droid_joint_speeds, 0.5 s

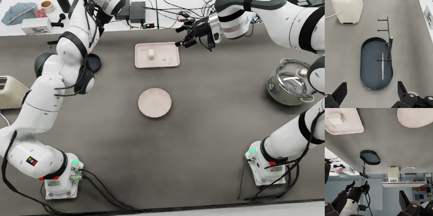R joints 17 4 11 -119 77 135 72, 521 -85 370, 10 86 -50, -99 12 0, 89. L joints -34 60 21 -36 18 77 -113, 695 360 270, -5 64 -77, 100 7 -1, 88. Camera -202 19 1081, 44 -2 -90, -6 -100 -1

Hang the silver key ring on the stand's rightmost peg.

[0.00, 0.00, 0.00, 0.00, 0.00, 0.00, 0.00, 0.00, 0.00, 0.02, 0.02, 0.03, -0.02, 0.00, 0.01, 0.00]
